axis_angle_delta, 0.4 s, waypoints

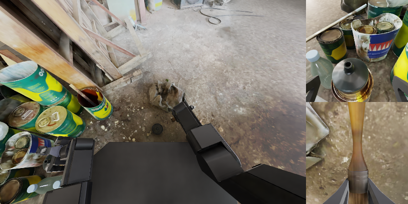R 492 -147 89, 12 -3 -99, -88 -47 -9, 24. L 244 504 226, -15 91 -38, 99 15 -3, 99. Base. Camera 217 26 785, 50 0 -86, 0 -100 0

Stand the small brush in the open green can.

right position: 2.9 2.7 4.6; rotation: -0.12 -0.70 0.71 22.4; gripper: 0.0
left position: 8.1 -5.7 4.0; rotation: -0.15 0.14 -0.98 27.4; gripper: 10.0
base: 0.0 0.0 0.0
